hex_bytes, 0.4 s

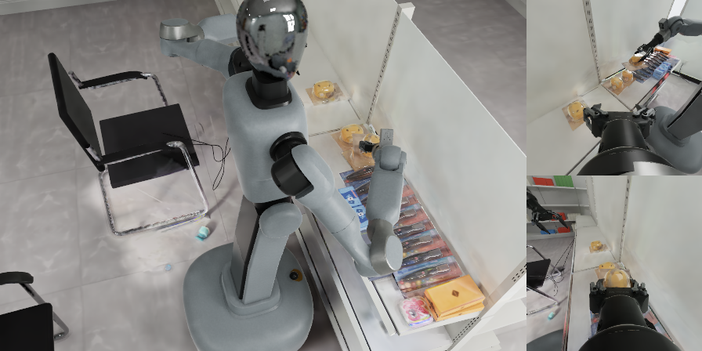R 413 1273 1254, 4 57 82, 100 1 -5, 71. L 128 1220 1550, 66 67 -34, -46 1 -89, 102. Camera 1432, 0 76 65, 100 0 0

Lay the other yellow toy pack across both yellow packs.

9487E7A009437E572F61A800800800800800800000
